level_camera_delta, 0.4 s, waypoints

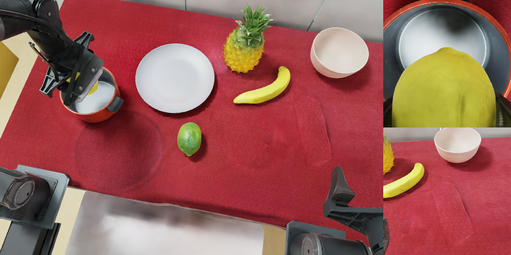R 288 444 67, 20 49 85, 97 -1 -22, 100. L -263 576 326, -2 100 0, -43 -1 -90, 60. Camera 701, 0 94 34, 100 0 0

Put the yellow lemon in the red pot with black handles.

R500500500 L496533504500500500460
